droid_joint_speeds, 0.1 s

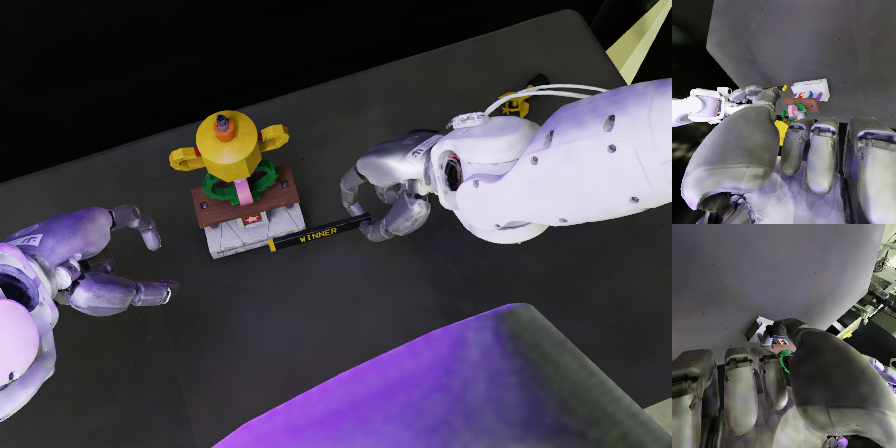R joints 120 -34 -62 104 -44 -19 -8, 436 -101 109, -14 49 -86, -98 7 20, 4, tips -25 -90 193, -21 -98 190, -14 -76 99, 6 -79 90, 22 -88 79. L joints 139 -46 -63 114 -38 -1 -16, 427 126 216, -16 -40 -90, 97 10 -22, 47, tips -49 69 198, -45 124 199, -18 73 100, 1 74 93, 22 80 85. Camera 187 29 789, 35 -14 -93, -37 -93 0

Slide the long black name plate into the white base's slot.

[-0.11, -0.03, -0.04, -0.15, -0.06, -0.03, 0.13, 1.00, 0.000, 0.000, 0.000, 0.000, 0.000, 0.000, 0.000, 0.000, 0.000, 0.000, 0.000, 0.000, 0.000, 0.000, 0.000, -0.10, -0.11, -0.09, -0.01, -0.23, -0.26, 0.12, 0.48, 0.000, 0.000, 0.000, 0.000, 0.000, 0.000, 0.000, 0.000, 0.000, 0.000, 0.000, 0.000, 0.000, 0.000, 0.000]
